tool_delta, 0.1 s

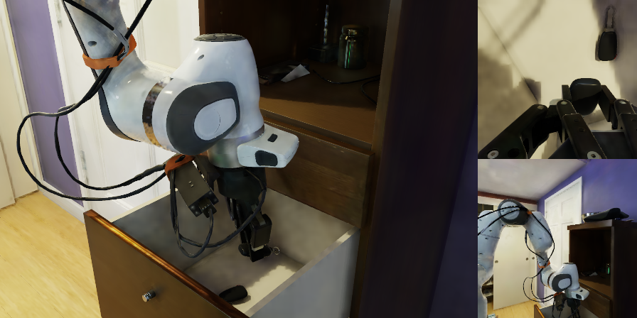R 22 483 650, 14 99 3, -39 3 92, 32. Camera 512, 0 45 90, 100 0 0

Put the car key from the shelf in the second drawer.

R492506541500497500468
